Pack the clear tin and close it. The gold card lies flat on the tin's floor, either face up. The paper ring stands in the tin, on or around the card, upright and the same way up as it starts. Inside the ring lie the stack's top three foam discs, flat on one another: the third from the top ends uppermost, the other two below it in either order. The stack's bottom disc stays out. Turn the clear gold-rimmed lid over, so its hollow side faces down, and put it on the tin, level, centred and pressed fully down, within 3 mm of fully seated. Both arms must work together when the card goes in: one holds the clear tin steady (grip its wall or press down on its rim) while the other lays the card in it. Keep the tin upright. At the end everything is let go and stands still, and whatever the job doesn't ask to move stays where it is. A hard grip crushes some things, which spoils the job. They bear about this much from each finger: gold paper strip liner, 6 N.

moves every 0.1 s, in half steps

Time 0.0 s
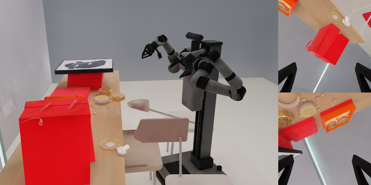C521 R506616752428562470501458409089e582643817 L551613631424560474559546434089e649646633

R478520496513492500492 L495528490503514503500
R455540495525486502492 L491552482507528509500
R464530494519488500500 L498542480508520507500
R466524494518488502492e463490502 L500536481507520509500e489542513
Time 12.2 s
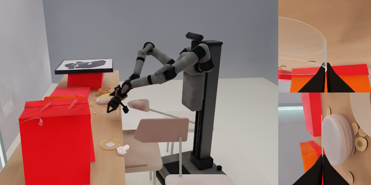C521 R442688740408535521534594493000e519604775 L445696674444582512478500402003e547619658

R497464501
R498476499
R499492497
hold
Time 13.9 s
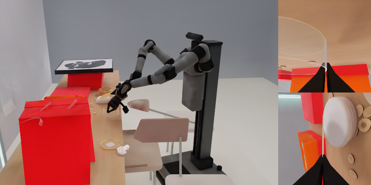C521 R445684732408539509538592497000e521600776 L445696674444582512478500402003e547619658

R515482433502470501500
R513486445500476500500e501496503
R513486445500476500500e502500505
R517488440500472500500
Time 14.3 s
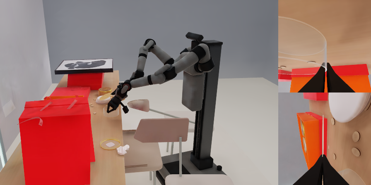C521 R448681720408539492539592504000e521598775 L445696674444582512478500402003e547619658

R517494453501478498500
R520492450500476500500
R527494435500466500500
R522500457502476501500e500506506
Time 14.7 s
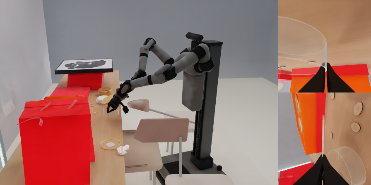C521 R453681709412541475539591511000e521597774 L445696674444582512478500402003e547619658

R518502468502482501500e499512508
R524506462501478498500
R523502457498476499500
R514502477500486500500
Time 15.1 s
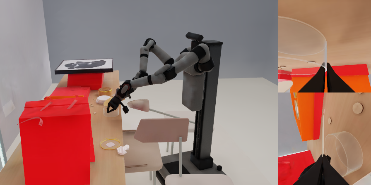C521 R457681702416541464538591516000e521598775 L445696674444582512478500402003e547619658

R508502484502490501500
R511502481502488501500e499510504
R512502479502488501500e500512506
R510504484501490498500
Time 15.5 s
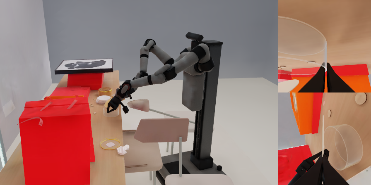C521 R459682699419542459537591519000e521599775 L445696674444582512478500402003e547619658

R507502486500492500500
R507500486500492500500
R507500486502492501500
R508500484502490501500
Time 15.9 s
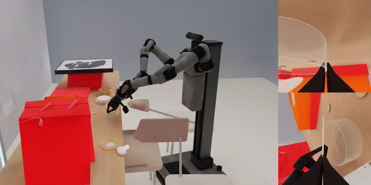C521 R460682697422543455537590521000e521599775 L445696674444582512478500402003e547619658

R507500487499492502500
R502498494
hold
hold
hold
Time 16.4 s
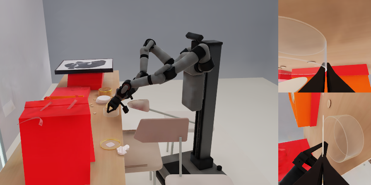C521 R461682695423543453537590521000e521599774 L445696674444582512478500402003e547619658

R500518487
R498528480
R500530481
R497524484
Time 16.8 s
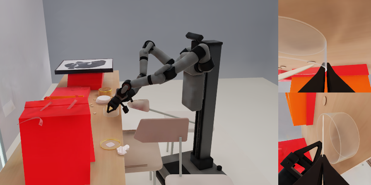C521 R461687693423543453536590522000e519602771 L445696674444582512478500402003e547619658

R491518490
R492518493
R496516494
R494512492
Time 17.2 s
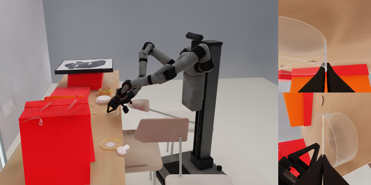C521 R459690692423543453537590522000e518604769 L445696674444582512478500402003e547619658

R493512491
R494508494
R496506494
R495506496
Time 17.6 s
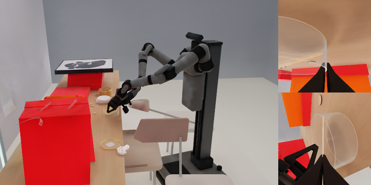C521 R458692691423542453537591522000e518605768 L445696674444582512478500402003e547619658

R497502497500500500510
R499498497502500501510
R498498499502500501507
hold
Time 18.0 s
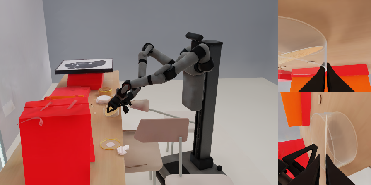C521 R459692691423543453536590522008e518605768 L445696674444582512478500402003e547619658

hold
hold
R505492504
R512486508
R523480512
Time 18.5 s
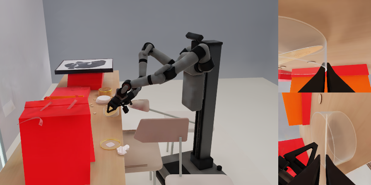C521 R460691692423543453536590524008e518604769 L445696674444582512478500402003e547619658

R525474519
R510476533489514494500
R495478545484528486500
R491484550483532483500
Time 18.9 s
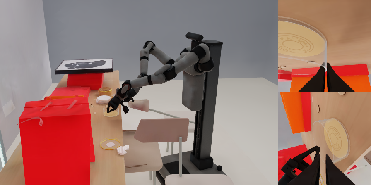C521 R462688699421546460545588513008e521603776 L445696674444582512478500402003e547619658

R496486547481530483500
R497488550481532483500 L500498500500500500514
R495486551483532483500e516490533 L500498500500500500512
R497490550483530481500e515484529 L500500500500500500506
